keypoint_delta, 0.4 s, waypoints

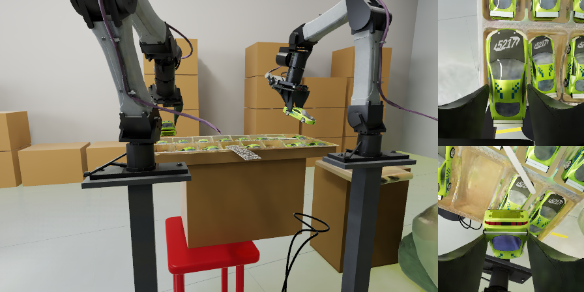R 278 45 999, -19 98 12, 80 8 59, 50. L -170 75 858, -14 80 59, 97 -2 25, 49. Camera 181, 0 18 98, 100 0 0

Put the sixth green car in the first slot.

R428537508529506498522503442 L487537496489497496532498513
